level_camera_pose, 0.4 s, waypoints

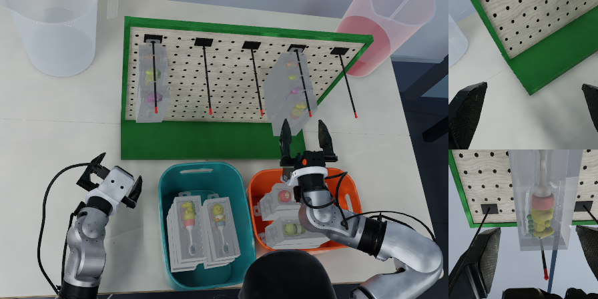R 317 691 383, -8 -6 100, -100 -1 -8, 67. L -16 864 330, 29 37 88, 87 29 -40, 82. Camera 978, 21 89 41, 97 -23 0
R579673346492494600400499492067 L496716333529537588587529460082

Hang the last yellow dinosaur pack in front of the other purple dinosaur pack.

R589681339501537593400494503060 L503717336527567569549552430082
